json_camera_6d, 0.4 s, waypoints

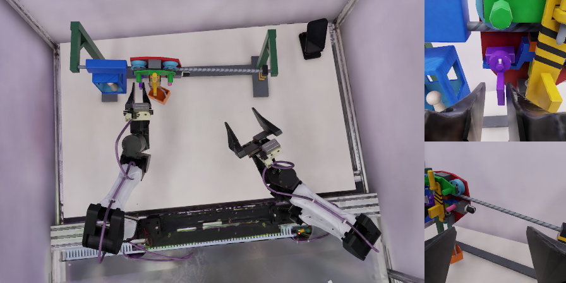R 84 -64 1043, -44 -86 -27, 87 -48 10, 86. L -231 -172 1137, -2 -100 -10, 99 -4 15, 23. Camera 1391, 1 -19 -98
{"right": {"position": [0.084, -0.064, 1.043], "rotation": [0.215, 0.187, -0.959, 0.870, -0.484, 0.101], "gripper": 0.086}, "left": {"position": [-0.231, -0.172, 1.137], "rotation": [0.151, 0.093, -0.984, 0.988, -0.035, 0.149], "gripper": 0.023}}

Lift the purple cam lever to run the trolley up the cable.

{"right": {"position": [0.084, -0.064, 1.043], "rotation": [0.215, 0.187, -0.959, 0.869, -0.484, 0.101], "gripper": 0.086}, "left": {"position": [-0.229, -0.158, 1.142], "rotation": [0.153, 0.087, -0.984, 0.988, -0.018, 0.152], "gripper": 0.023}}
